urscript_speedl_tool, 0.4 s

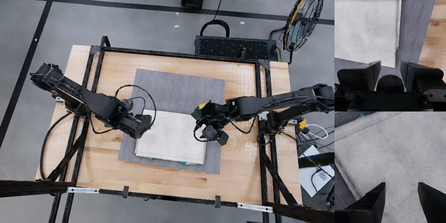R 145 870 199, -52 82 -22, -71 -28 64, 33. L -118 826 225, 26 95 15, -96 24 12, 33. Camera 1022, 1 95 32, 100 -1 0

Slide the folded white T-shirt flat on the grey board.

speedl(in_tool([-0.043, -0.004, -0.010, 0.28, 0.09, -0.20]), a=5) # right
rq_move(148) # right
speedl(in_tool([-0.011, 0.001, 0.041, -0.11, -0.13, 0.04]), a=5) # left
rq_move(149) # left
